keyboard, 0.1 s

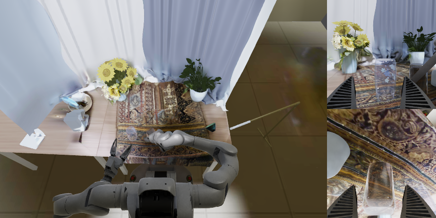R -90 1300 614, -32 80 51, -84 1 -54, 109. L -278 1280 544, 31 -4 95, 95 1 -31, 109. Camera 1365, 0 84 54, 100 0 0

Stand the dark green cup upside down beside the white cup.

R> d3 r11 s5 j1 z2 L> z2
